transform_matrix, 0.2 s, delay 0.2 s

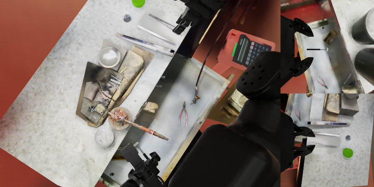R 310 -464 67, 27 2 -96, 11 -99 1, 35. L 145 98 -65, 13 -5 -99, -34 -94 0, 90. Camera 212 8 875, 10 -17 -98, -86 -51 0
right matrix: 0.958 0.111 0.266 0.310 0.108 -0.994 0.023 -0.464 0.267 0.006 -0.964 0.067; gripper: 0.035
left matrix: 0.933 -0.337 0.128 0.145 -0.334 -0.941 -0.046 0.098 0.137 0.000 -0.991 -0.065; gripper: 0.090

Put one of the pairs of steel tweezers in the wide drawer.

right matrix: 0.958 0.042 0.284 0.332 0.041 -0.999 0.009 -0.475 0.284 0.003 -0.959 0.072; gripper: 0.036
left matrix: 0.932 -0.338 0.128 0.145 -0.334 -0.941 -0.047 0.098 0.136 0.001 -0.991 -0.065
